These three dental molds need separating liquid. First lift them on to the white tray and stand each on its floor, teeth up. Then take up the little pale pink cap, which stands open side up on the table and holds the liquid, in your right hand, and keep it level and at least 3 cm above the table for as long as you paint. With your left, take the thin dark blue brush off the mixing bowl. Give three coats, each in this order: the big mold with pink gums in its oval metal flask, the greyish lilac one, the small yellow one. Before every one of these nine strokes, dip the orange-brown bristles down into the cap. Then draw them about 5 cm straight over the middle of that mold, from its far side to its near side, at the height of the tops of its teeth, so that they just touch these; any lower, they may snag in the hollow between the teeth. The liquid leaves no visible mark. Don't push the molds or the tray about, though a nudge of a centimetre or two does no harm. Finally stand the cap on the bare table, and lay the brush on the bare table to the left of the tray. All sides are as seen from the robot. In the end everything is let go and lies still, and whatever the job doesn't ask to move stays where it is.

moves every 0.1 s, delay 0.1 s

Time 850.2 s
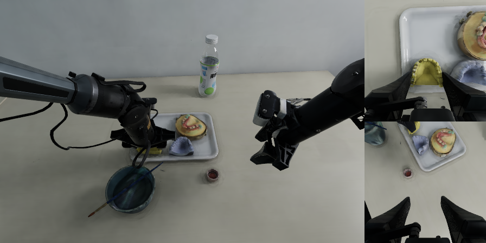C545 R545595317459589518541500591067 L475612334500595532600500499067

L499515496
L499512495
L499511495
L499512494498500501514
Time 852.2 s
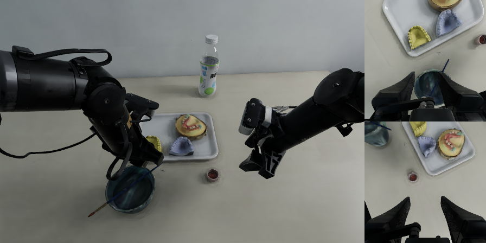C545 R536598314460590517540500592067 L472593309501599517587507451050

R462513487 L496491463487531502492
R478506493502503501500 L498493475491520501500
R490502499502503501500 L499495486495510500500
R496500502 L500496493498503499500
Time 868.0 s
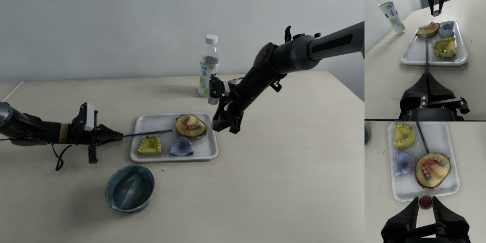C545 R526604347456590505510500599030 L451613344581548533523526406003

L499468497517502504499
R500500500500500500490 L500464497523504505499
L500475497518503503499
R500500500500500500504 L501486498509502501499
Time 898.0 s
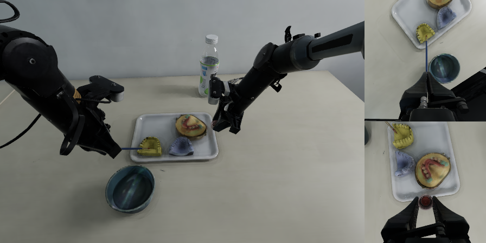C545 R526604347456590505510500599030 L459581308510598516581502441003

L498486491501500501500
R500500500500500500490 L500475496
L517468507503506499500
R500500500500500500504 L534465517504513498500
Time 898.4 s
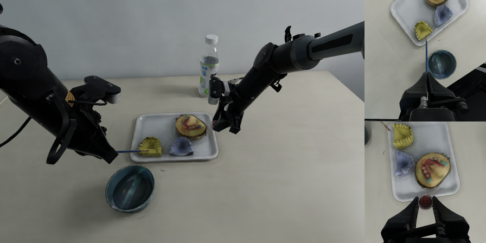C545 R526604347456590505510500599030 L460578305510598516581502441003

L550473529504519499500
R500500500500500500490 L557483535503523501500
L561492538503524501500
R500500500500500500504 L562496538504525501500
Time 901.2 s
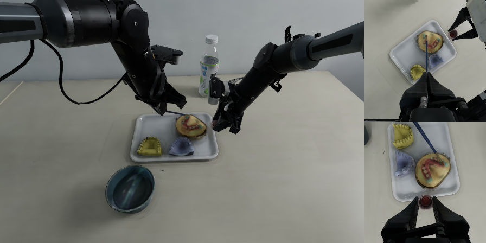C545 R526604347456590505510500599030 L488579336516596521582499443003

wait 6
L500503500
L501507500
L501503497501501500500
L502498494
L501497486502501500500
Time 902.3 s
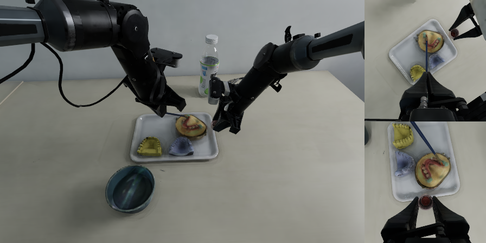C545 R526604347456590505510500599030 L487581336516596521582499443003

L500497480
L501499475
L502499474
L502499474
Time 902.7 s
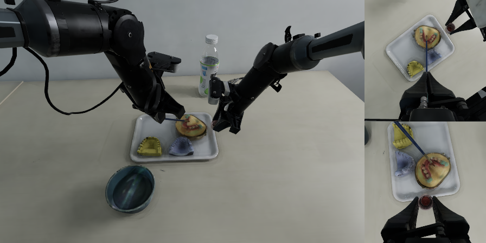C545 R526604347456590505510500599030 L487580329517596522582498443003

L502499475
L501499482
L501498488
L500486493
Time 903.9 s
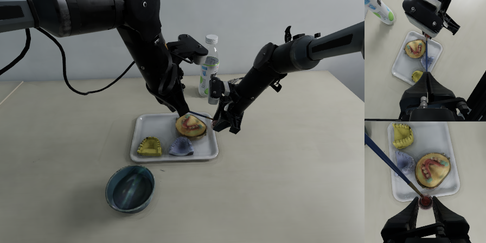C545 R526604347456590505510500599030 L496572330521595522547509412003

L511523503
L507513500
L504505498
L498488496
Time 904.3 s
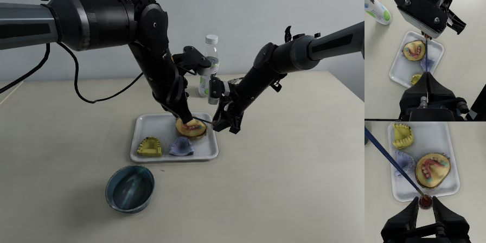C545 R526604347456590505510500599030 L498578332521595521546510411003

L493474494
L484474483498493501500
L477478474496484501500
L471492469492474500500
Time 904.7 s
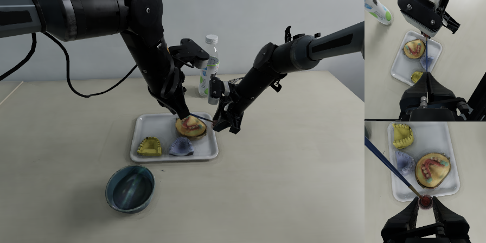C545 R526604347456590505510500599030 L495571328521595521551508414003

L468504467490469501500
L470513469490469501500
L472517472491471500500
L481520486494481500500
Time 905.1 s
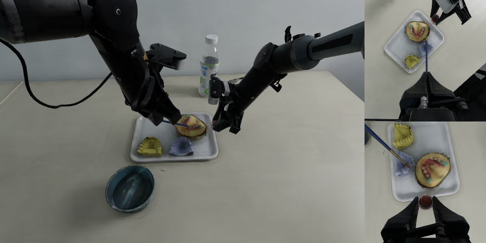C545 R526604347456590505510500599030 L486573319515597517575500433003

L490522499496490500500
L497514505499497500500
L499508504
L500504502
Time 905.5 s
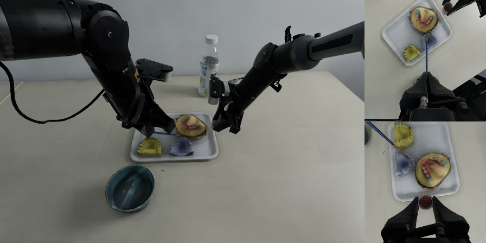C545 R526604347456590505510500599030 L482578317513598515582498443003

L500503500
L500503500
L500503500
L500503500
hold
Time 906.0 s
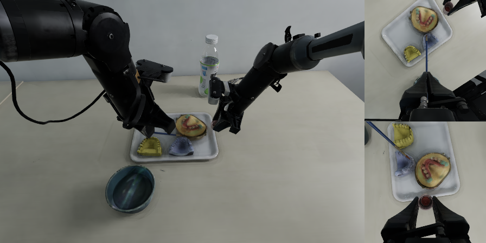C545 R526604347456590505510500599030 L482578317513598515582498443003

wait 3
L501503501
L501507502
L501503498
L501499494501501500500
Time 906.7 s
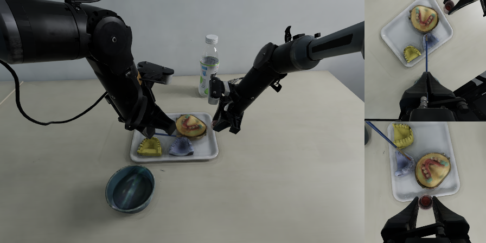C545 R526604347456590505510500599030 L482580317512598515582498443003

L501497487
L499497482
L500497477
L500497476
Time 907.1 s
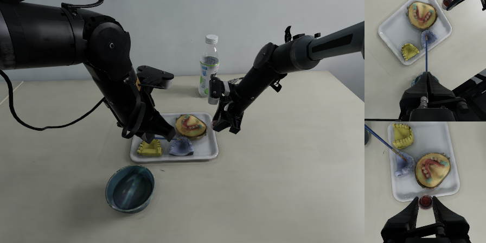C545 R526604347456590505510500599030 L482580314512598514582498443003

L500497476
L500497478
L499497482
L497496486501500501500
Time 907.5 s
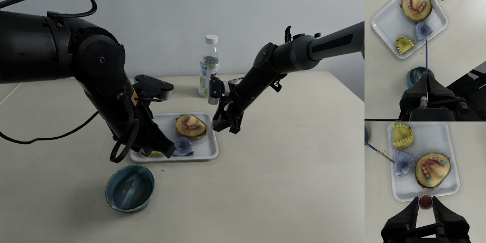C545 R526604347456590505510500599030 L482580306512598514582498443003

L498485492
L499475496502500500500
L508472514504508500500
L517473532506517500500
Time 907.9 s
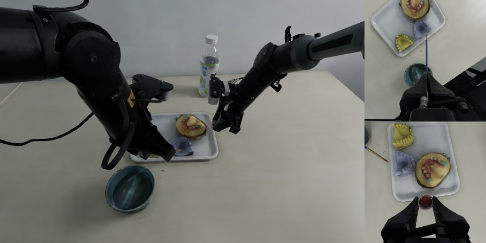C545 R526604347456590505510500599030 L483575304513598514581498442003

L525480549508527501500
L527489558509531502500
L527494557510531502500
L526496553511529500500
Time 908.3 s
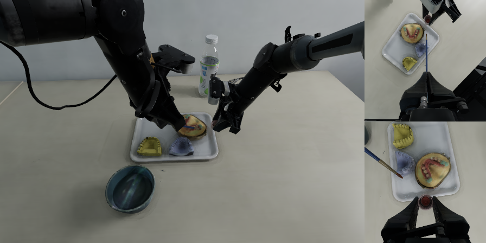C545 R526604347456590505510500599030 L491571320517597519562504422003

L520507532507519500500
L515518515503510500500
L512520506501503500500
L510519503
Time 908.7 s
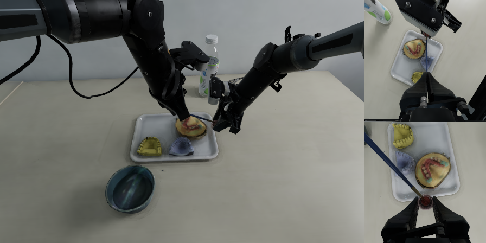C545 R526604347456590505510500599030 L497575331521596520545509411003

L506509500
L503501498
L497484496
L492470495
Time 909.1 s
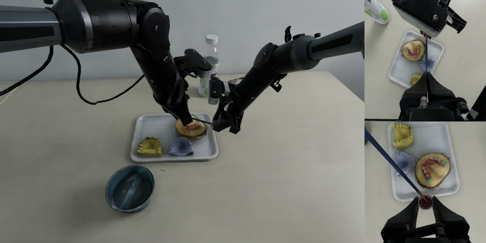C545 R526604347456590505510500599030 L498579332521596521544509411003

L474470488499494501500
L457473484499488502500
L444484481497481501500
L437493480496477500500
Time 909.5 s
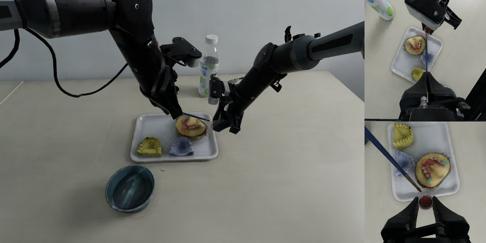C545 R526604347456590505510500599030 L490571328520596520550508414003

L434502479496475500500
L434506479496475500500
L442514483497478501500
L450520486497480501500
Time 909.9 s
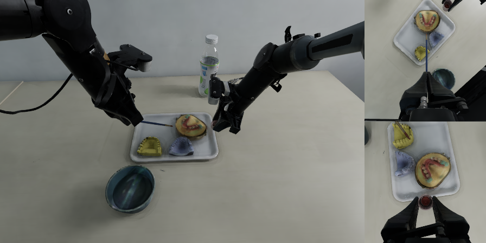C545 R526604347456590505510500599030 L469573320513597518571503430003

L469521495498487501500
L485520503498493500500
L495511506
L498505505
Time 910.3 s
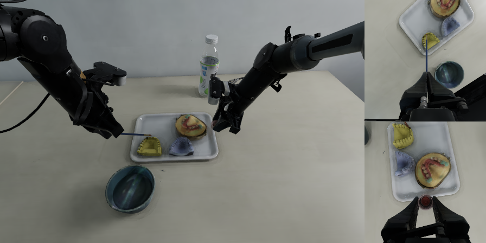C545 R526604347456590505510500599030 L459580318509598516581502441003

L500502502
hold
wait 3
L501505499
L502510497
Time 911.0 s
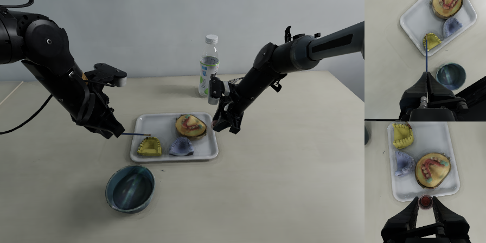C545 R526604347456590505510500599030 L459581319510598517581502441003

L501507494
L500501492
L499498488500501501500
L499497484501501501500
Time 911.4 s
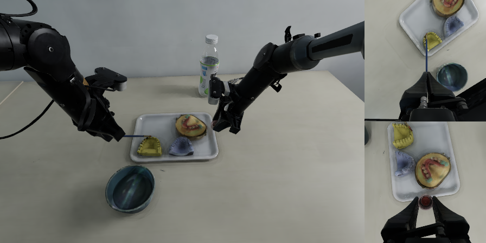C545 R526604347456590505510500599030 L458583318510598517581502441003

L499498478
L499498475
L500498472
L500498471
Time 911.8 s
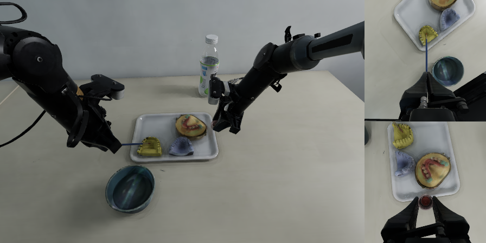C545 R526604347456590505510500599030 L458583311510598516581502441003

L498498476
L497497482500500501500
L499489491
L501482496500499499500
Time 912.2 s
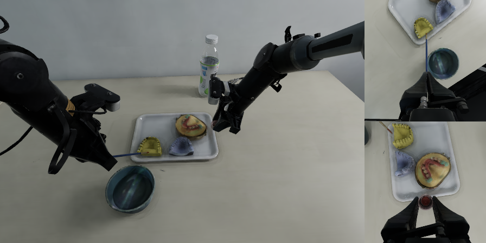C545 R526604347456590505510500599030 L458583304510598516581502441003

L500484497
L500488499
L500492499
L500494499
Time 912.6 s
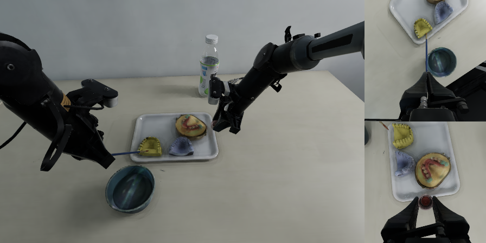C545 R526604347456590505510500599030 L458580303510598516581502441003

L500494499
L500494499
L500495499
L500497499
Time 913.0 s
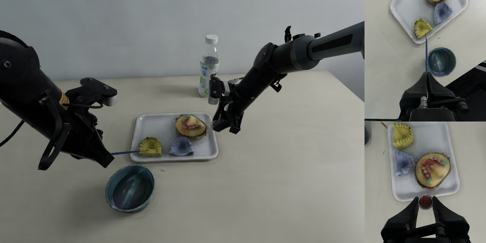C545 R526604347456590505510500599030 L458579303510598516581502441003

hold
hold
hold
R509505502499500501490 L492507516512495495500
R518510503499500502490 L484514531524490489500
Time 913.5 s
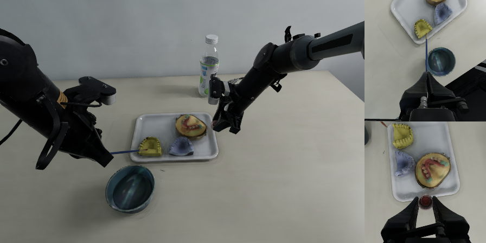C545 R526604347456590505510500600030 L458578303511598517582501442003

R526515505498501503490 L477525544529486487500
R530517504498501503490 L474531550529485488500
R520521501498501501504 L474534553527485490500
R509523500500501500500 L474537553524485491500
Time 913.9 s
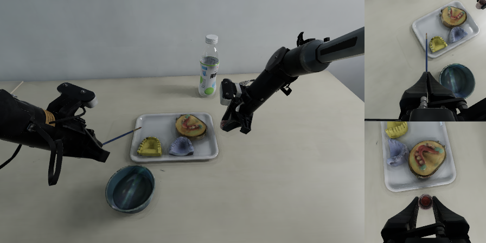C545 R536609350454589505511500599030 L450588318518585550591504459003

R501520499500501500490 L474542552521486491500
R499517499 L474544550519486491500
R498511498500501501504 L479539542517489492500
R498508498 L483534534516491492500
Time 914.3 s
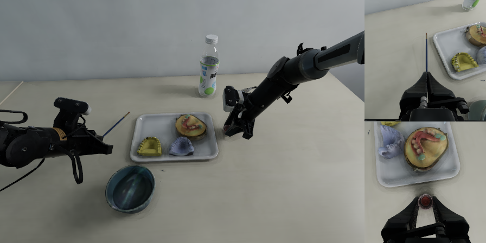C545 R536614350454589506511500599030 L443602332516573567597503474003

R498506498499500500490 L489529520511494495500
R499504498 L495526508506496497500
R499503498499501500523 L498522500503498499500
R498502498500501500523 L498518498
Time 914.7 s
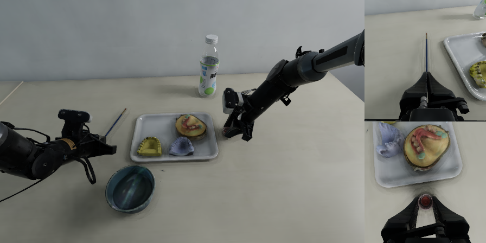C545 R536615350454589505511500599034 L440611340514564575598500481003

R502486499500500500514 L499513497
R506471499500499500500 L499509496
R508453498 L500506496
R510441499 L500505495
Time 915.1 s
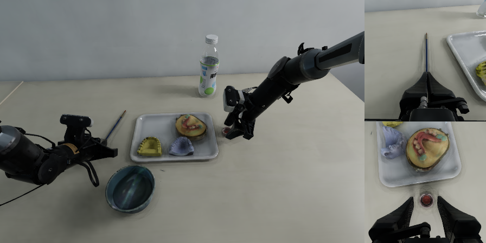C545 R536611349454589504511500599052 L439615340514563576599499483003

R510445499 L500505495499501501524
R510453497499499499500 L500505495499501501524
R507472497 L500505495499501501512
R505485498 L500504496
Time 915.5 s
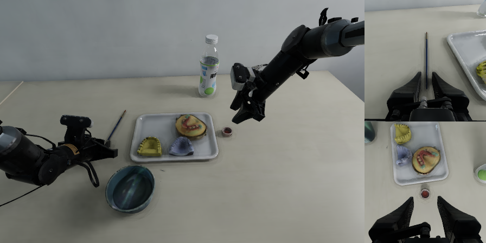C545 R539595350454588504510500600052 L439615340514564576599499483026

R503493499 L499490493
R503495500 L498477489
R503494500 L497461484
R503494500 L496453482
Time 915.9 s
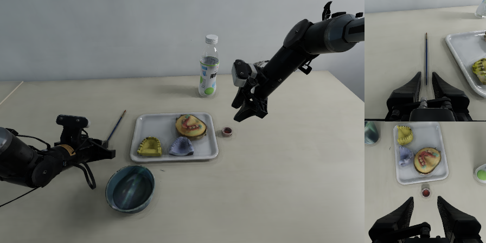C545 R539594349454589503509501600052 L438609337514563577598500483026

R502495500 L498454484
R501496501 L500457487499501500500
L500474491
L500487497
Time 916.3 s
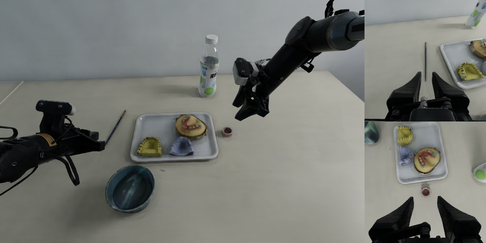C545 R540592349454589503509501600052 L438596332514563576598500482026

L500494501
L500494503
L500494503
L500494503
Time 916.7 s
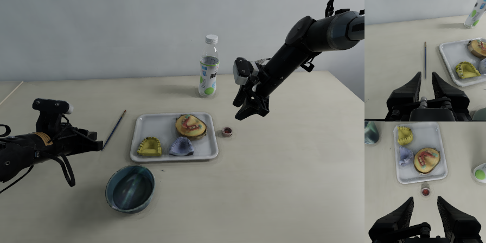C545 R540592349454589504509501600052 L438595331514564576598500482026

L500495503
L500497502
hold
hold
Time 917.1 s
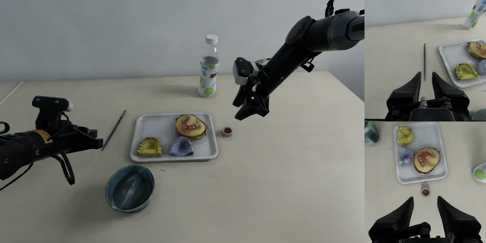C545 R540592349454589504509501600052 L439594332515563576598500481026

hold
hold
hold
hold
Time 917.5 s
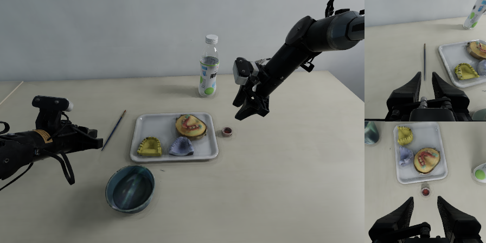C545 R540592349454589504509501600052 L439594332515563576598500481026

hold
hold
hold
hold
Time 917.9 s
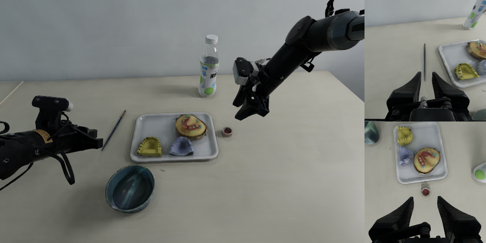C545 R540592349454589504509501600052 L438594332515563576598500481026

hold
hold
hold
hold
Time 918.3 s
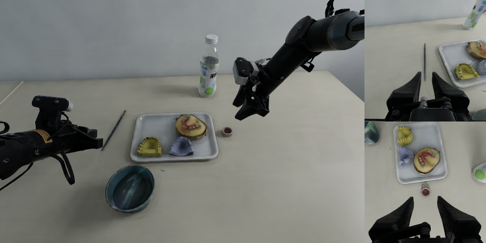C545 R540592349454589504509501600052 L438594332515563576598500481026

done
